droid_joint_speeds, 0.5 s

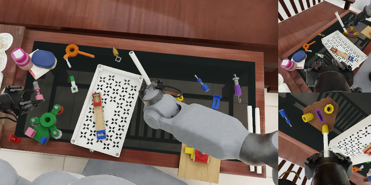R joints 1 75 -81 86 -98 25 -38, 466 123 108, 48 34 -81, -77 60 -21, 16. L joints -5 29 89 -123 -56 5 10, 228 401 240, 52 -24 -82, -43 -90 0, 34. Camera 120 -5 1193, 26 12 -96, 43 -90 0

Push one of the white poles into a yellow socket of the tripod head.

[-0.03, -0.12, -0.07, 0.09, -0.19, -0.22, 0.05, 1.00, 0.00, 0.00, 0.00, 0.00, 0.00, 0.00, 0.00, 0.61]
